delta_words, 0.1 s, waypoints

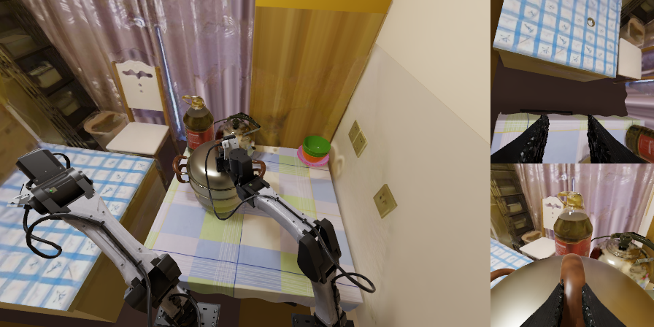R -73 538 593, -42 10 90, 91 3 42, 14. L -453 498 319, -54 75 38, 1 -45 89, 37. Camera 870, 2 72 69, 100 -3 0

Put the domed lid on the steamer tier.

R up 38 away 2 tipaway 3 tipleft 2 close 14 L left 1 down 1 cw 1 open 1
